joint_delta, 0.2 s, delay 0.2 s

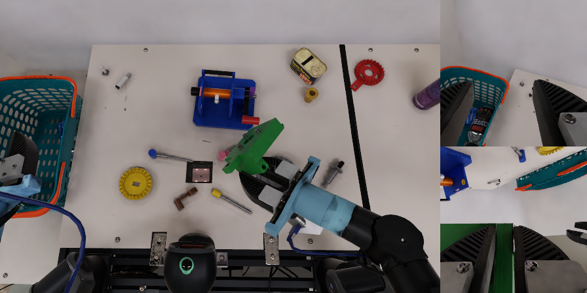R joints 9 50 -20 85 44 87, 206 -77 194, 50 79 -36, -78 59 22, 18. L joints 43 23 -31 -50 40 41, 227 336 284, 94 22 -27, 27 -95 15, 61. Camera 109 -27 685, 29 1 -96, 1 -100 -1

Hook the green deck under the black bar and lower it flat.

R500502500500500500482 L384585466458535449499
